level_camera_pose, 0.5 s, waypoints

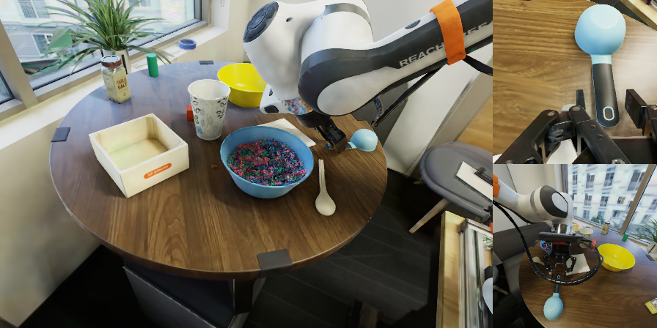R 240 371 504, 62 75 22, 37 -3 -93, 45. Camera 392, 6 67 74, 100 -10 0
R560593376562575522537497407045

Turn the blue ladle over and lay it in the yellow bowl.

R561594376560577523535500406002
